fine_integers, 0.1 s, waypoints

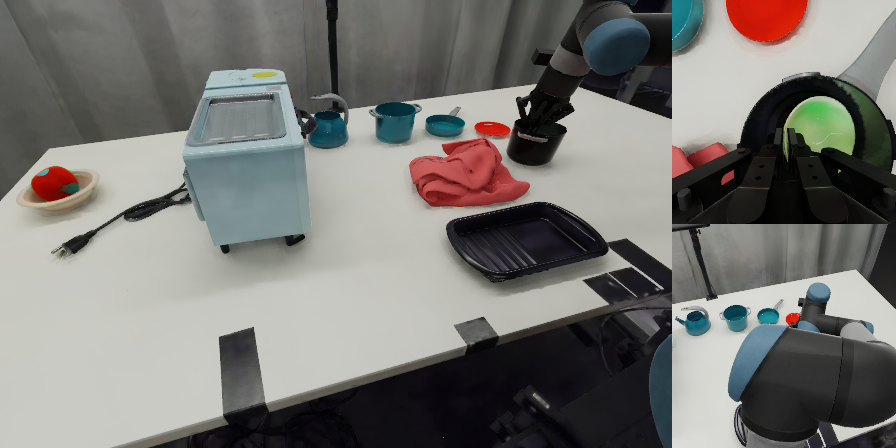R 665 -345 73, 24 0 -97, -50 -86 -12, 4. Camera 147 380 416, 72 -29 -63, -40 -92 -4
66503,-34540,7329,-29468,8100,-3625,401

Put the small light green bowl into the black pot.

66495,-34331,7098,-29453,8128,-3563,0
